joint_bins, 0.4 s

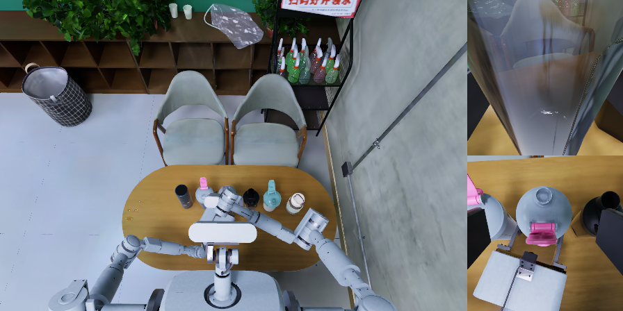R joints -2 100 31 -88 4 104 64, 490 13 301, 50 -3 -86, -7 -100 0, 87. L joints 1 87 37 -57 49 68 -141, 531 11 123, 92 -36 -16, -37 -93 1, 81. Camera 65 -22 1526, 46 0 -89, 1 -100 0

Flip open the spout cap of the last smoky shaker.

131 127 126 129 131 128 131 254 128 128 128 128 128 128 128 117
